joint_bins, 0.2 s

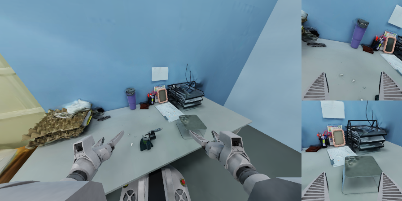R joints -144 5 9 -167 5 -24 6, 212 -272 189, 93 -3 -36, -3 -100 1, 119. L joints 142 -17 -9 -166 -16 31 -12, 209 253 171, 92 -1 -38, 12 -94 31, 119. Base. Camera -120 26 603, 86 0 -50, -1 -100 -1

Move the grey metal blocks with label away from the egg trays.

128 128 128 128 128 128 128 253 128 128 128 128 128 128 128 253 136 130 126
